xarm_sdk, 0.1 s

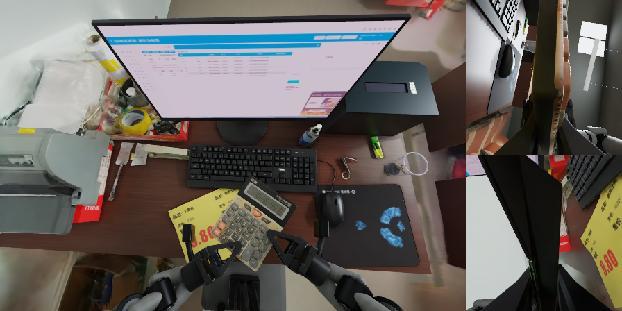R 217 -33 155, 56 82 -13, -19 -3 -98, 21. L 188 50 156, 54 -84 -8, 18 3 98, 14. Camera 280 48 650, 27 4 -96, 4 -100 -3
right.set_servo_cartesian([217.3, -33.5, 155.3, -97.6, 8.1, -35.4])
right.set_gripper_position(196)
left.set_servo_cartesian([188.0, 49.9, 155.6, 94.4, 9.7, 33.7])
left.set_gripper_position(135)

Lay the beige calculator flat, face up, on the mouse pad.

right.set_servo_cartesian([217.3, -34.3, 154.2, -98.0, 8.0, -35.6])
right.set_gripper_position(0)
left.set_servo_cartesian([188.0, 49.9, 155.5, 94.5, 9.7, 33.7])
left.set_gripper_position(472)
